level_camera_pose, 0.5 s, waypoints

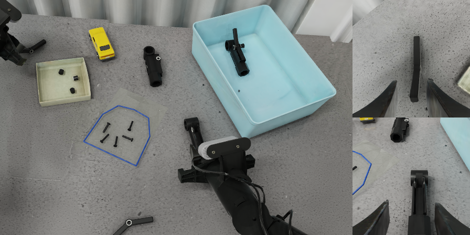R 128 635 298, -25 51 82, 96 5 27, 45. L -325 648 563, 19 81 55, 78 21 -58, 27. Camera 714, 9 86 51, 99 -11 0
R532659325475551582596505527045 L419662391519581555578521442027

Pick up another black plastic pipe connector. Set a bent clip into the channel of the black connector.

R534666324479556580597500525046 L419662391519581555579521442027
